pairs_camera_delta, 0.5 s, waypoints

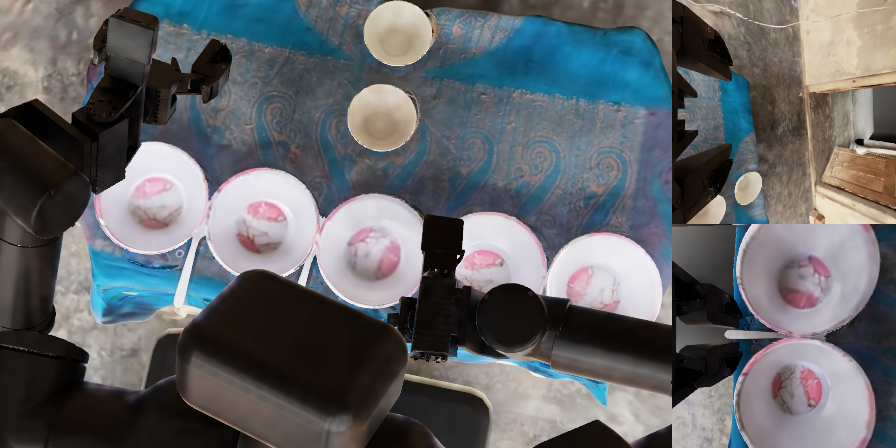R 116 147 1392, 0 17 99, 99 13 -2, 20. L -188 -243 1239, 24 -65 72, 95 31 -3, 82. Camera 1422, 0 -16 -99

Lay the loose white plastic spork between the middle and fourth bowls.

R: position x=-5 y=+19 z=-77 rotation rx=+0.1 ry=-0.1 rz=+0.1 grip=+25
